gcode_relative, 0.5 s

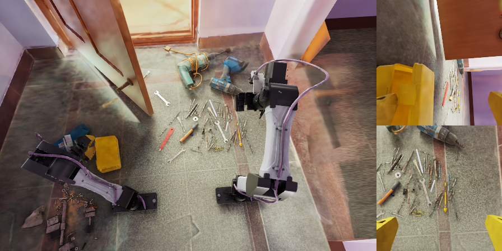R 277 -274 317, 49 0 -87, -2 -100 -1, 94. L 259 413 99, 75 -60 -28, 10 -32 94, 94. Camera -142 -7 964, 47 -3 -88, -8 -100 -1

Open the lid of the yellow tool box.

T2 G91 G1 X5.6 Y-20.1 Z29.5 A3.0 B1.0 C0.0 S94.4
